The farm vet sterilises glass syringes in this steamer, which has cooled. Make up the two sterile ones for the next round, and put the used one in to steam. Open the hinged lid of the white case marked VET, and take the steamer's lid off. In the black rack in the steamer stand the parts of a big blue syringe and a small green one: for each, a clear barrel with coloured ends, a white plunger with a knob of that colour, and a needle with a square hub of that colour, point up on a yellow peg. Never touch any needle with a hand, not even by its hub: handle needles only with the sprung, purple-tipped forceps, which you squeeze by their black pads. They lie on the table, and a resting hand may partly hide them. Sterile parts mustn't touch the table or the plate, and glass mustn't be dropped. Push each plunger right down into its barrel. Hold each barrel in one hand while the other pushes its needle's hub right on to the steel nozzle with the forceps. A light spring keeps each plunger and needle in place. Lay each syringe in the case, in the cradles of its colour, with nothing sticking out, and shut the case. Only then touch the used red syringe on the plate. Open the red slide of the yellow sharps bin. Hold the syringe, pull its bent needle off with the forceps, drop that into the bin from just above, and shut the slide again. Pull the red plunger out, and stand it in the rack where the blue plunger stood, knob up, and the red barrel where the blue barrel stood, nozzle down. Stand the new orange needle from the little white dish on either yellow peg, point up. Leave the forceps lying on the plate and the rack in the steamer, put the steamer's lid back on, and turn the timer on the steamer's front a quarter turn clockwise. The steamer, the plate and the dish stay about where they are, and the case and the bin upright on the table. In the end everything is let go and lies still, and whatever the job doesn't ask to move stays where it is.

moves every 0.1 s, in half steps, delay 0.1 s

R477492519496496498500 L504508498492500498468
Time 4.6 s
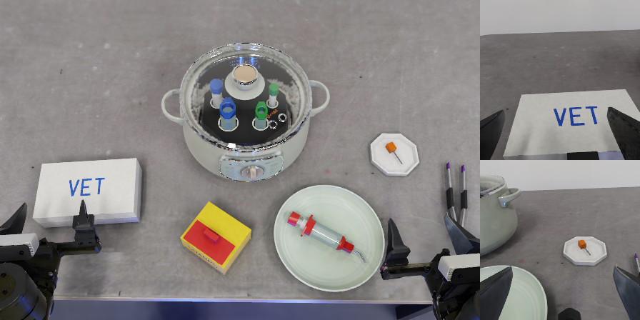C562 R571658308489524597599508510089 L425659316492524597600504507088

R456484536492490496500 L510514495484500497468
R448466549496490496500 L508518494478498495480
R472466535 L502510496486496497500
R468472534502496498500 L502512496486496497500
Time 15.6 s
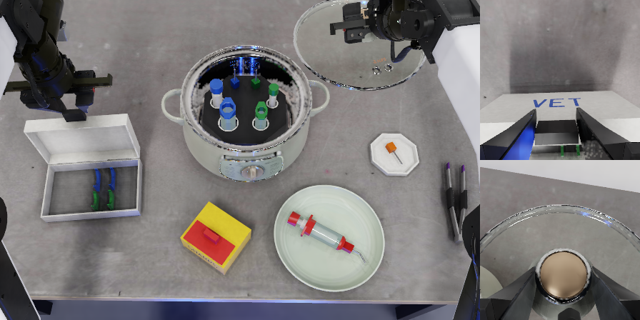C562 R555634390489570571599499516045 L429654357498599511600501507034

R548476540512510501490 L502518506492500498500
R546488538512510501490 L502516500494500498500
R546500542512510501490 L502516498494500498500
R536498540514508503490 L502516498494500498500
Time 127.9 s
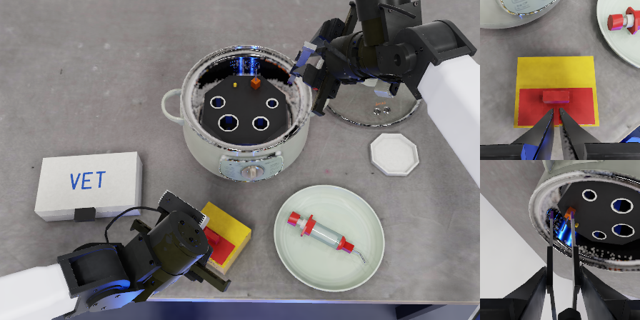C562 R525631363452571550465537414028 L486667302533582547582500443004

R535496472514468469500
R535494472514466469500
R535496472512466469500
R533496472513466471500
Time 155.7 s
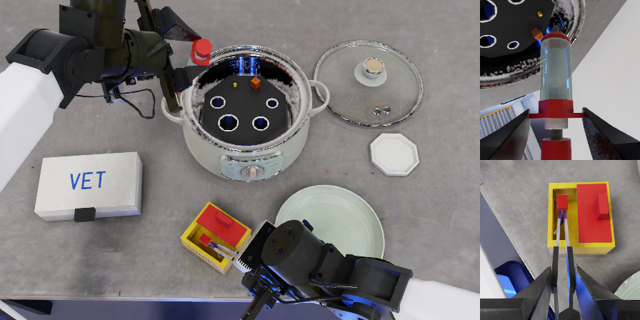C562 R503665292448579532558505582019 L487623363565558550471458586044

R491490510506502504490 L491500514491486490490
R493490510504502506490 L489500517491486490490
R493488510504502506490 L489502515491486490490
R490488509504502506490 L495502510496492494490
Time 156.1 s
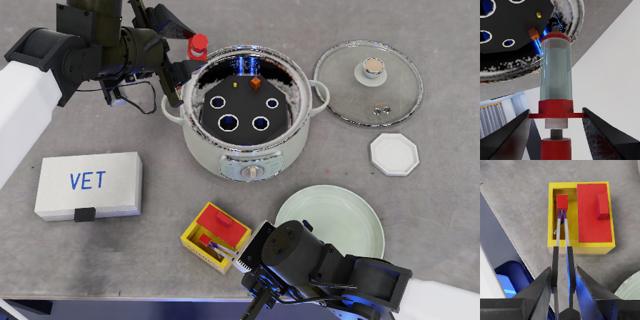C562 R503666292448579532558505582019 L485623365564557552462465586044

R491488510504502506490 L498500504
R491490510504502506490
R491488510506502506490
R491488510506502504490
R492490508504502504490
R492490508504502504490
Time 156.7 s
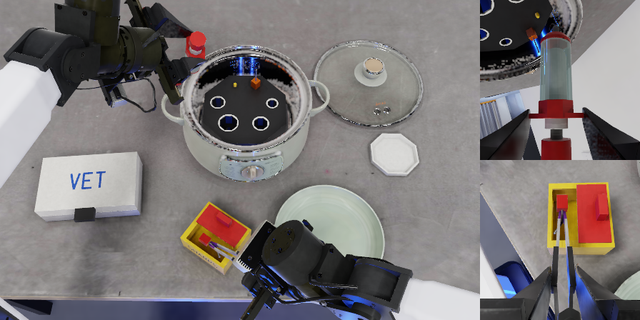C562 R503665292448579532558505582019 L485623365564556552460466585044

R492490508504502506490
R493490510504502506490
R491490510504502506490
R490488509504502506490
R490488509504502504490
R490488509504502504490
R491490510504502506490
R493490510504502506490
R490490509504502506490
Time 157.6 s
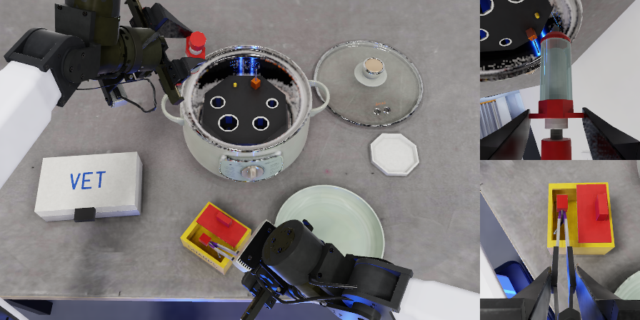C562 R503665292448579532558505582019 L485623366564556553460466585044

R490490509504502504490
R490490509504502504490
R492490508504502506490
R493490510504502506490
R491490510504502506490
R490488509506502506490
R491488510506502506490
R491490510504502506490
R491490510504502506490
R491494510504502504490
R489500513
R487504513504502504490
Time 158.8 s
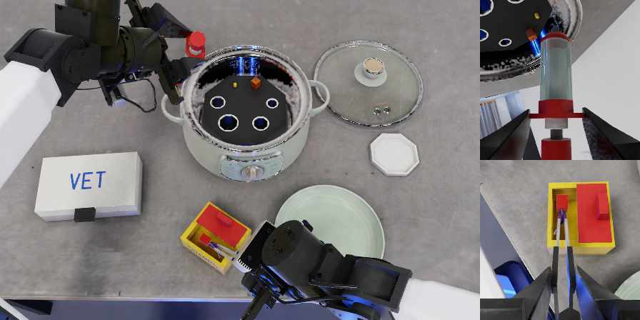C562 R503666292448579532558505582019 L485624366564556553460466585044

R489498513504502506490
R491492510504502506490
R491490510504500506514
R491490510506500506507
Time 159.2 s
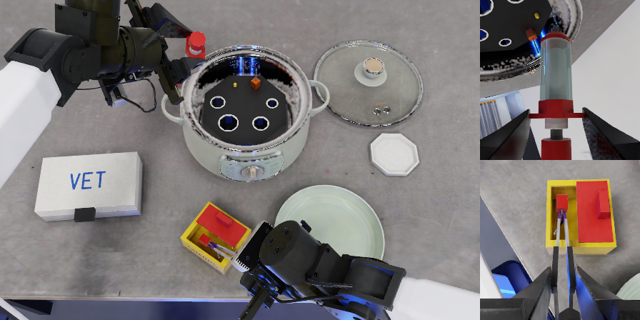C562 R502667292449580532558505581023 L485624366564556553460466585044

R491490510506502506500
R490490509504502504500
R490490509504502504500
R492490508504502504500
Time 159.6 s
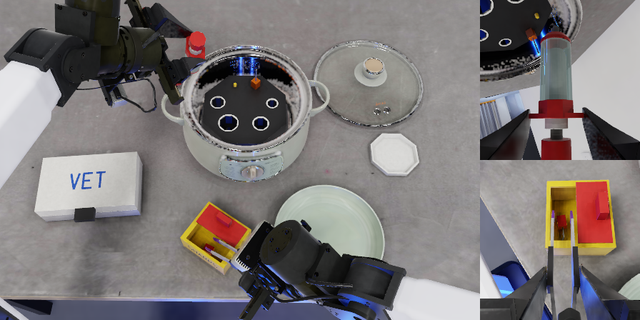C562 R502667292448579532558505581027 L485624366564556553460466585044

R492490508504502504500
R492490508504502504500
R492490508504502504500
R490490509504502506500
R490490509504502506500
R490490509504502506500
R492490508504502506500
R492490508504502504500
R494492508
R494492508
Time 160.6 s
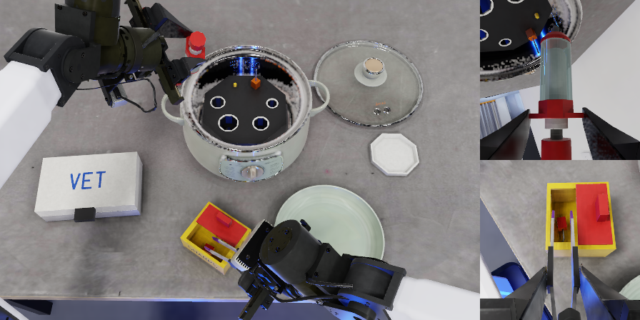C562 R502667293448579532558505581027 L485624366564556553460466585044

R494494506
R496494506
R496494506
R496494506
R496494506
R496494506
R496496504
R496496504
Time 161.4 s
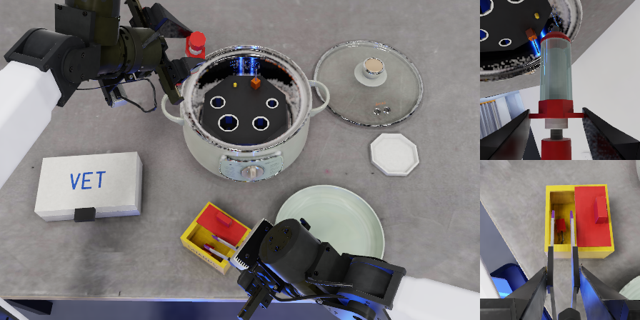C562 R502667293448579533558504581027 L485624366564556553460466585044

R496498502
R498498502
R498498502
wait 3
R523482511504502506500 L514518493492496492490
R545466520509506512500 L525536487483492487490
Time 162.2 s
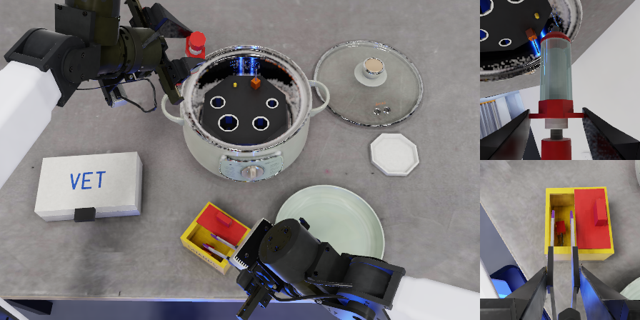C562 R502666294447578534559504581027 L485624365564556553459467585044

R549462522511506511500 L531538484479490485490
R553490519510504509500 L529534486479490483490
R563514521509502510500 L529534486479488481490
R561520521509502512500 L531536484479490483490
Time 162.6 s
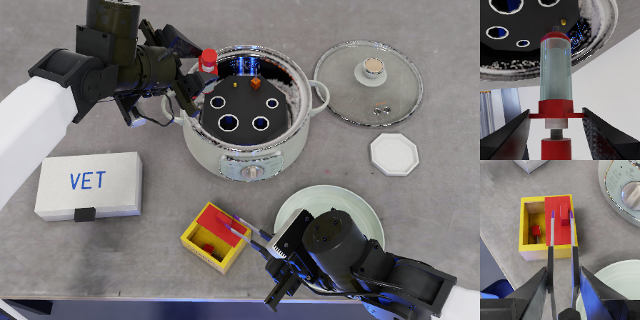C562 R515662299444571543564504577027 L491633362566557549450484585044

R553522521511502513500 L529538486481490485490
R549528522513502513500 L527544489483492485490
R549532522513502513500 L523550489483492487490
R545532522513500515500 L516530493490496491490
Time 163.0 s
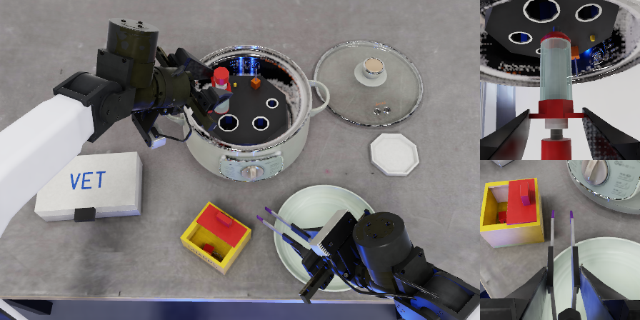C562 R525668303442565549567504574027 L495640359568557547445497584044

R543532522515500515500 L510508499496498494490
R539528518515500513500 L506498502
R523514511510498509500 L504502498
R514512509510496507500 L504502498
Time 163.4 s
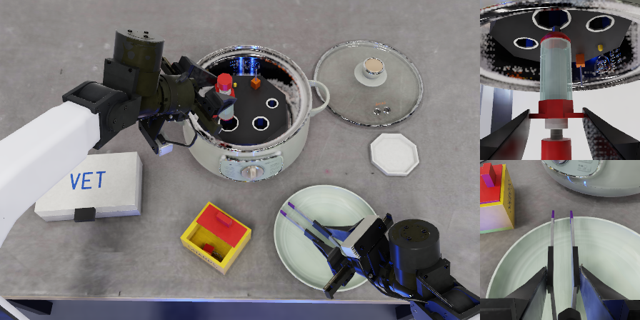C562 R535676307439556556570505571027 L496642359569556547444500583044

R514518507508496508500 L504502498
R514520505506498506500 L504502498
R510510505506498506500 L504502498
R506506504506498506500 L504502498
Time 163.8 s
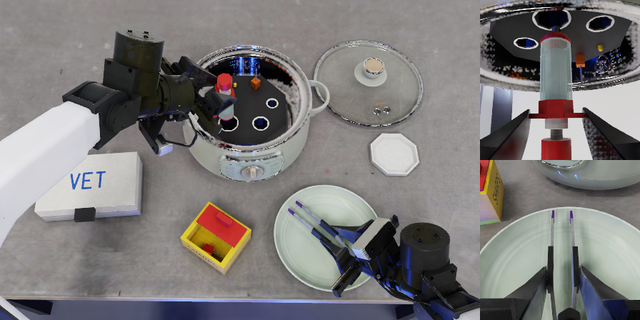C562 R538680309438553558571505571027 L496642359569556547444500583044

R502508500504496504500 L504502498
R498510498 L504502498
R498512496 L504502498
R498512496 L504500498
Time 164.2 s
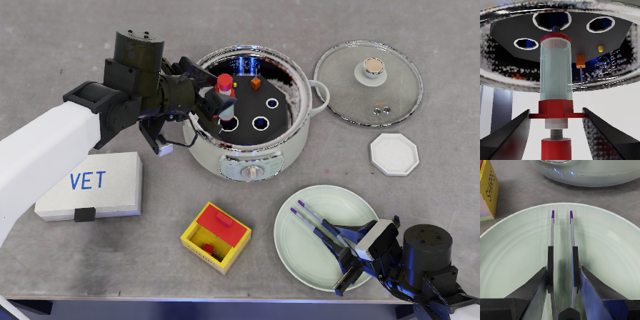C562 R539682309438552558571505571027 L496643359569556546444501583044

R496510496 L504500498
R496504496 L504500498
R498500496
R498500494
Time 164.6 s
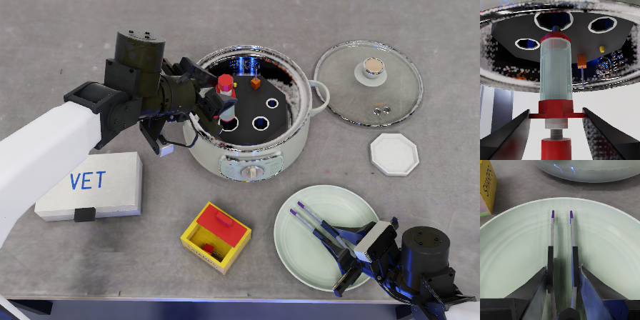C562 R539684310437551559570505571027 L496643359569556546444501583044

R498502494
R496500494
R496500494
R498500494
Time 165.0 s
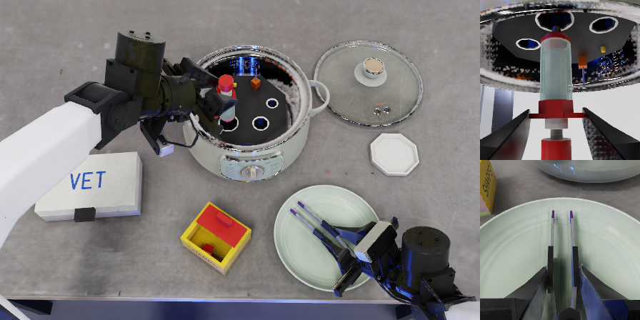C562 R539684310437551559570505571027 L496643359569556546444501583044

R498500494
R498500494
R498502494
R498502492
R496500494
R496500494
R498500494
R498502494
R496502492
R498502494
R498500494
R496500494
R498500494
R498502494
R496502492
R498502492
R498500494
R498500494
R498500494
R496502494
R496502494
R498502494
R498500494
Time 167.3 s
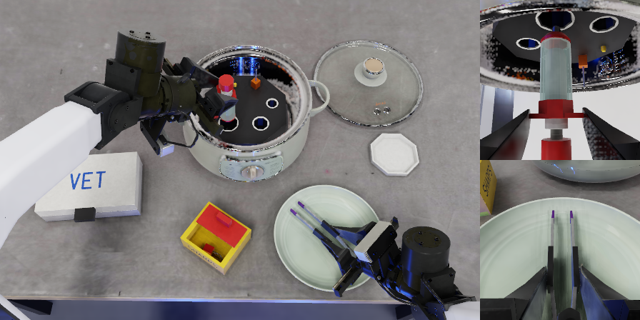C562 R539684310437551559570505571027 L496643359569556546444501583044

R496500494
R496500494500498500515 L500510500
R498500494500498500515 L500520500
R500500496500498500508 L500528500
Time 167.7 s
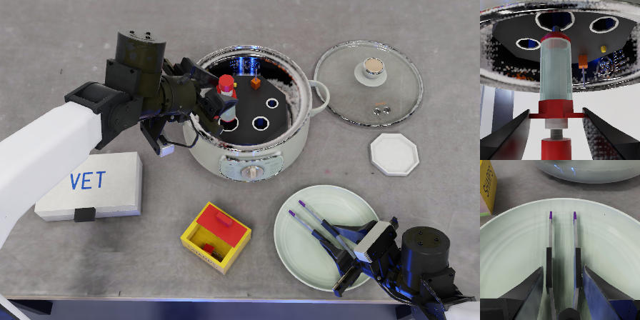C562 R539684310437551559570504571037 L496644359569556546444501583044

R500502494 L500530500
R501474490 L500528502
R503444488 L500528502
R503460486 L500520502
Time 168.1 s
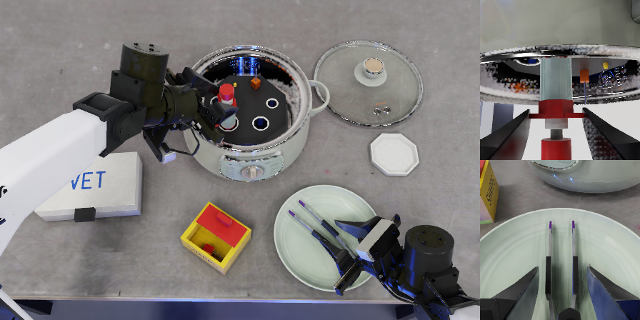C562 R539676311437548561570502571041 L497650359569556546444502583044

R490476497492488498500 L500518500
R475470515494480498500 L500516500
R465450530500474500500 L500520500
R475470515498480498500 L500516500
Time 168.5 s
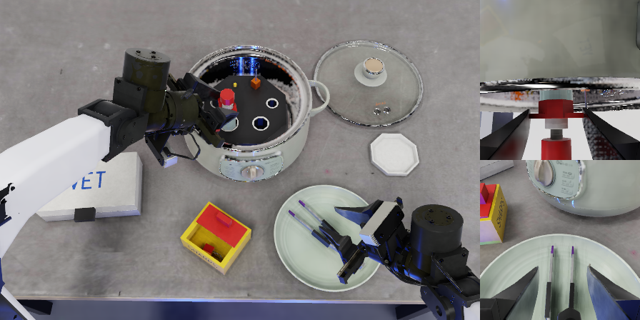C562 R537670314434550556566503575041 L497652359569556546444502583044

R473474515498480498500 L498508502
R467468524498476498500
R462454532500472500500
R473472515498480500500
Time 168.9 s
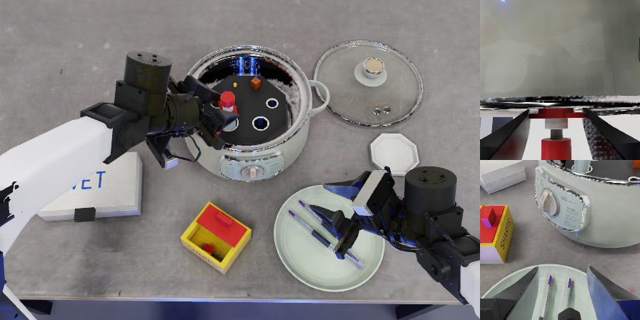C562 R531660322427550547555501584041 L497654359569556545444502583044

R471476516498480500500
R463470526498476500500
R456460536500474500500
R469476518498480500500
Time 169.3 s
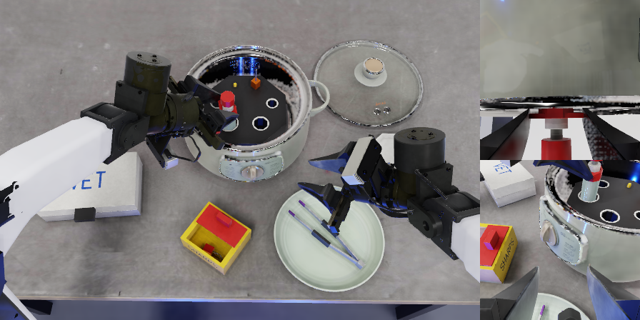C562 R524653329422550538544500590041 L496654359569556546444502583044

R469482518498480500493
R461476528498476500493
R454468536500472500500
R469480518498480500500
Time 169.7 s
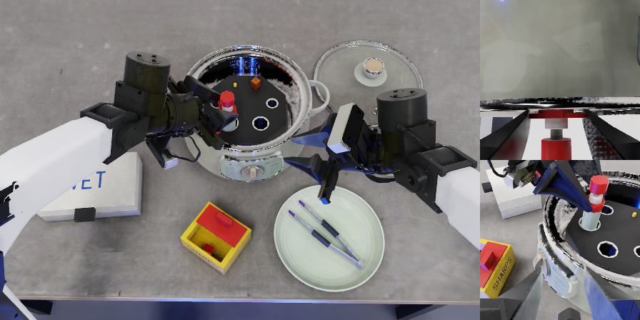C562 R519649335419550531535499594035 L496654359569556546444502583044

R469484518496482498500
R459480528496482500500
R452476537498480500500
R467488520496484500500
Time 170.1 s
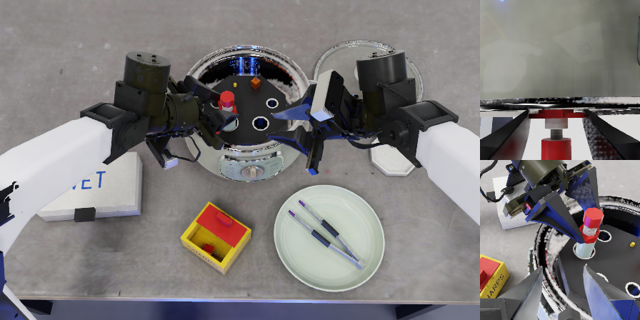C562 R511642344416550522524497597035 L496654359569556546444502583044

R467490522494490500500
R459488530494494500500
R456486532
R467494526
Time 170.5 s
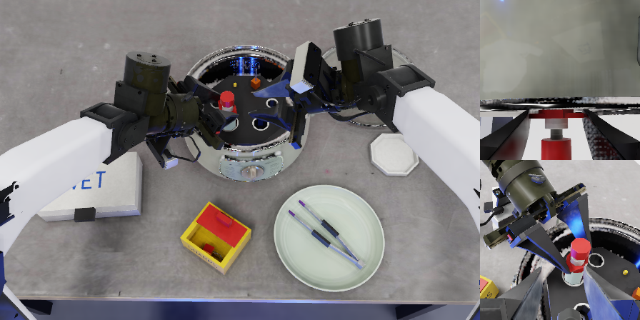C562 R504639350415550519520497598035 L496654359569556546444502583044

R473506521
R475516515
R476518509
R482516509
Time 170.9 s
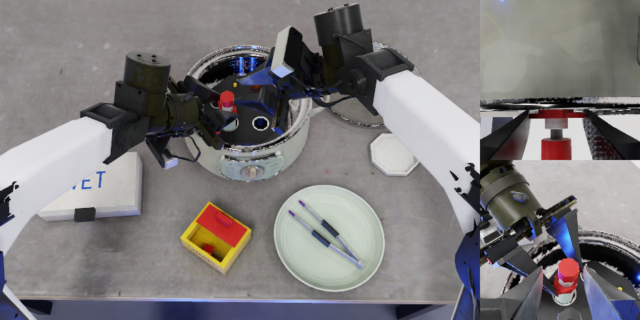C562 R499639355415550518520498598035 L496654359569556546444502583044

R484512509
R486512507
R486512505
R486512507
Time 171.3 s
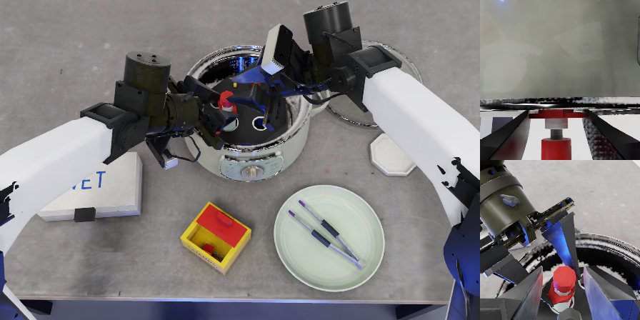C562 R496640357415550518520498598035 L496654359569556546444502583044

R486512507
R492510502
R496510498
R498508498
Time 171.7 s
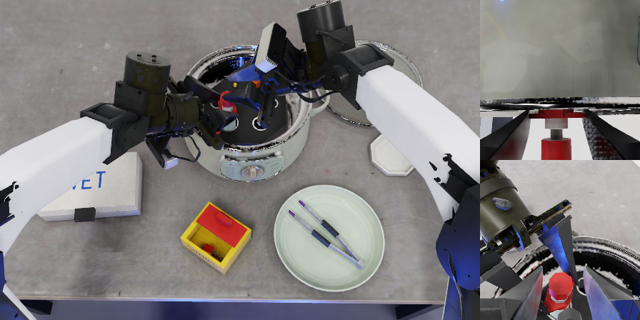C562 R495640358415550518520498598035 L496654359569556546444502583044

R498508498
R498508498
R498510498
R498510496
R498510496
R498510496
R500510496
R500510496
R498508498
R498506498
R498506498
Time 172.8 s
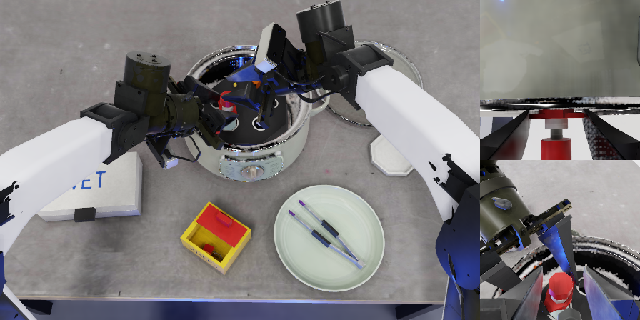C562 R495641358415550518520498598035 L496654359569556546444502583044

R500504498
R500506496
R500506496
R500506498
R500506498
R500504496
R500504498
R500506498
R498506496
R500506496
R500506498
R500504498
R500504498
R496520498
R492536498
R492536498
R494526498
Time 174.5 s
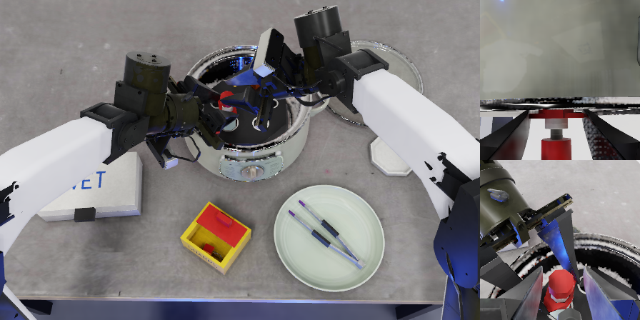C562 R494644358415551517520499598035 L496654359569556546444502583044

R496512500
R498510498
R498508498
R498508498
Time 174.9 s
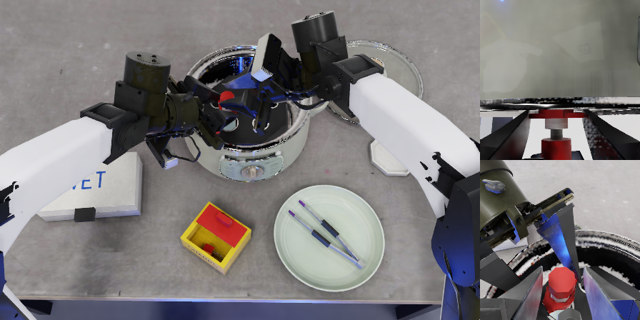C562 R493646358415550518520499598035 L496654359569556546444502583044

R498506498498500500476
R500506498498500500476
R500506498498500500487
R500506498498498500489
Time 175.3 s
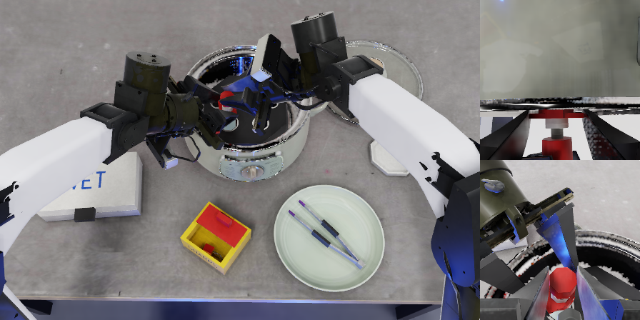C562 R493646358415550518520498598023 L496654359569556546444502583044

R500506498498498500489
R500506496498498500489
R500494496
R500486498
R500476498
R500472498
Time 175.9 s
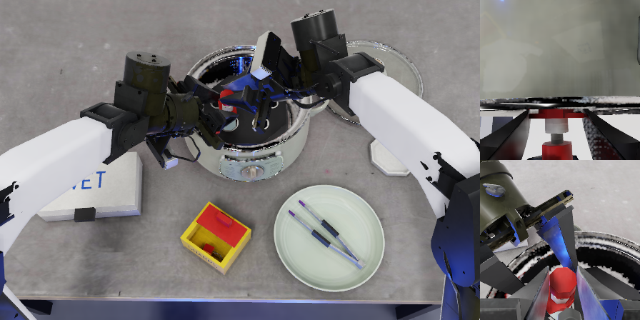C562 R493644358416551518520499598023 L496654359569556546444502583044

R500462496
R500454496
R500448494
R500446494
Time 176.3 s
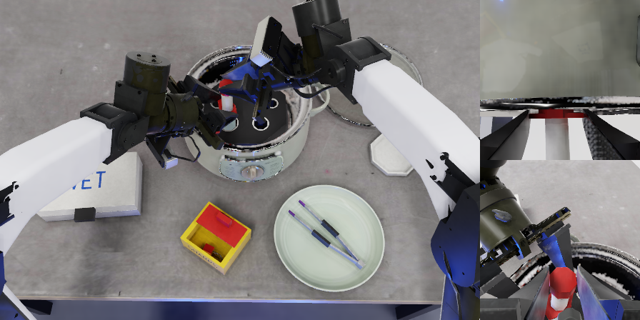C562 R493637359416551518520499598023 L496654359569556546444501583044

R500446496
R498448498
R489480517496500500490
R482506535494504500490
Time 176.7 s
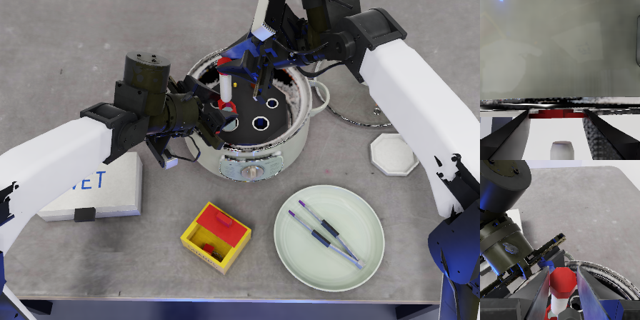C562 R493625360415549519520497598023 L496654359569556546444501583044

R478526541494516498490
R480530539494528498490
R482530533498526502490
R487534523498520502490
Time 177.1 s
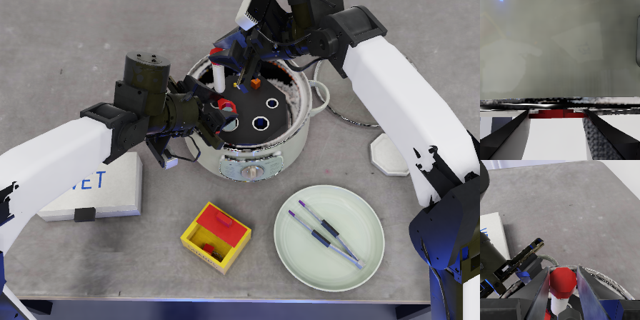C562 R489630367418551528531499595023 L496654359569556546444502583044

R495522516500514502490
R499512510502508502490
R500512504
R498514500
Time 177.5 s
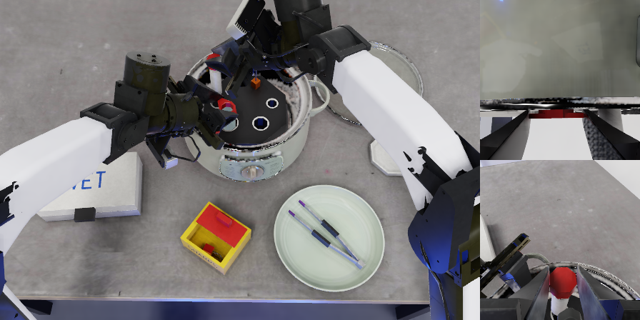C562 R488636370421551534539499592023 L496654359569556546444502583044

R498512500
R498510500
R498510500
R498510500
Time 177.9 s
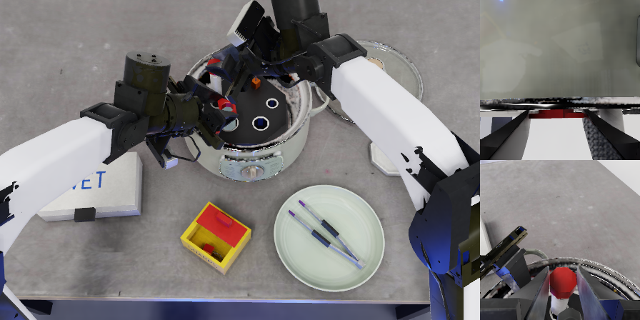C562 R488639370421551534539499592023 L496654359569556546444502583044

R498508500
R500506498
R500502498
hold
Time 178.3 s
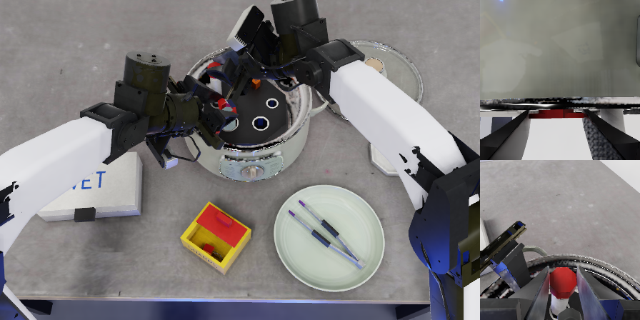C562 R488641370421551534539499592023 L496654359569556546444502583044

R500494500
R500494500
R500494500
R500496500
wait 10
R498502498504500500490 L500500500500500500514
R500508500508500498490 L500500500500500500512
